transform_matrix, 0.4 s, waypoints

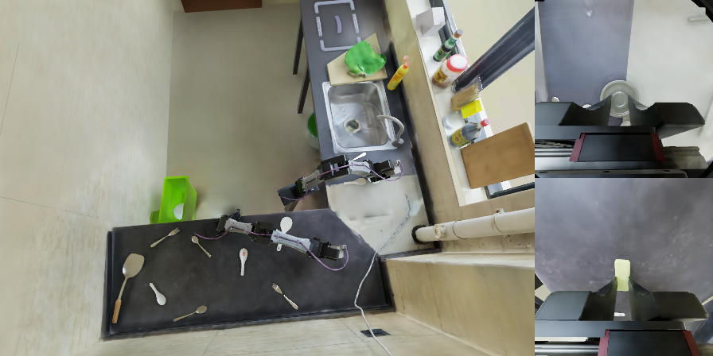R 336 170 57, 16 33 -93, 90 -44 0, 20. L 110 665 49, 14 60 -79, 97 -25 -1, 33. Camera 242 -78 1632, -23 11 -97, 42 91 0
right matrix: 0.411 0.898 0.157 0.336 0.837 -0.440 0.326 0.170 0.361 -0.003 -0.932 0.057; gripper: 0.020
left matrix: 0.201 0.969 0.142 0.110 0.764 -0.246 0.597 0.665 0.613 -0.012 -0.790 0.049; gripper: 0.033

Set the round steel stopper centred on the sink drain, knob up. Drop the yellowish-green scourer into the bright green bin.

right matrix: 0.406 0.898 0.169 0.337 0.832 -0.440 0.339 0.170 0.379 0.003 -0.925 0.074; gripper: 0.018
left matrix: 0.177 0.970 0.169 0.116 0.681 -0.245 0.690 0.689 0.711 -0.007 -0.703 0.096; gripper: 0.000
